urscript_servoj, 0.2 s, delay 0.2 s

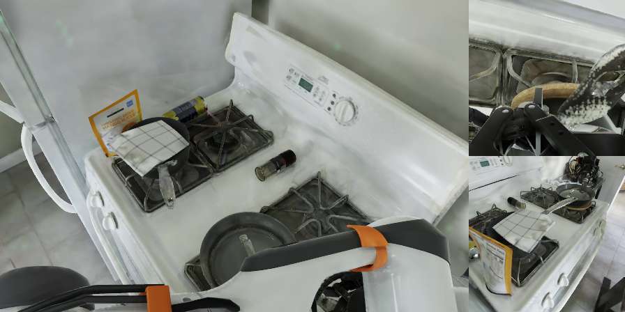R joints -43 32 14 -81 20 88 -135, 564 -215 100, -11 58 -80, -98 -20 -1, 66. Camera 288 -301 791, 44 51 -74, 76 -65 0
servoj([-0.7487, 0.5601, 0.2463, -1.4164, 0.3505, 1.5312, -2.3591])
rq_move(65)

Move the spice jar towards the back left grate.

servoj([-0.7522, 0.5638, 0.2528, -1.4051, 0.3440, 1.5221, -2.3404])
rq_move(66)
